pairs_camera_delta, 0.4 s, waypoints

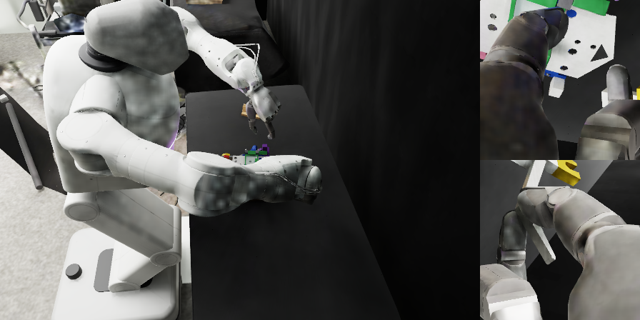R 184 54 1168, -35 -15 93, -60 -72 -34, 3, tips -39 -89 191, -39 -97 191, -24 -78 97, -5 -82 91, 16 -87 80. L 81 -97 1266, 4 70 72, 87 33 -37, 42, tips -49 69 198, -47 120 198, -25 77 99, -5 79 94, 14 83 85. Camera 1058, 0 -69 -73

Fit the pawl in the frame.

R: position x=-47 y=-41 z=+6 rotation rx=+13.6 ry=-10.2 rz=+21.6 grip=-3 thumb thumb_x=+0 thumb_y=+1 thumb_z=+0 index index_x=+0 index_y=+0 index_z=+0 little little_x=+0 little_y=+0 little_z=+0 | L: position x=-5 y=-2 z=-35 rotation rx=+14.3 ry=+22.9 rz=+3.0 grip=+3 thumb thumb_x=+0 thumb_y=+0 thumb_z=+0 index index_x=+0 index_y=+0 index_z=+0
